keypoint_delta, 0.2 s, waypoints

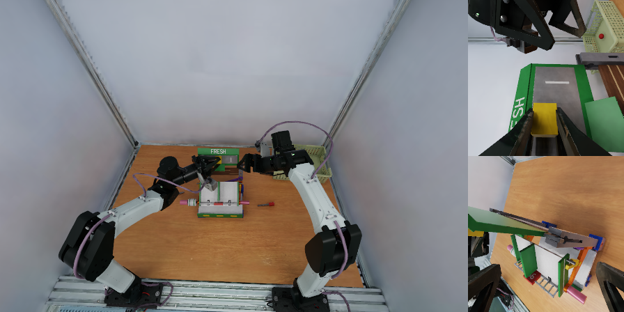R 55 624 451, -67 66 33, 74 61 28, 91. L -62 596 463, 87 -2 49, 0 100 3, 20. Camera 895, 0 77 63, 100 0 0

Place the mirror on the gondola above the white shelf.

R500500500496497499503502501 L501506500499484500500523502
